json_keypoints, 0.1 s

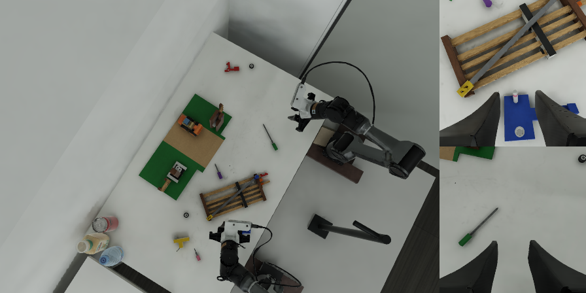R 224 -300 159, 46 7 -88, 14 -99 0, 31. L 222 173 78, 23 -47 -85, -91 -42 -1, 36. Camera 291 131 1440, 8 -14 -99, -86 -50 0
{"right": {"points": [168.1, -307.4, 265.5, 220.2, -274.4, 159.4, 227.4, -324.8, 159.5]}, "left": {"points": [194.7, 228.9, 180.8, 196.9, 160.9, 78.0, 247.6, 184.3, 78.8]}}

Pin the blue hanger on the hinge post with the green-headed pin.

{"right": {"points": [168.2, -307.4, 265.5, 220.4, -274.5, 159.5, 227.7, -324.6, 159.6]}, "left": {"points": [200.8, 214.4, 193.5, 194.2, 158.6, 83.8, 248.8, 172.8, 87.9]}}
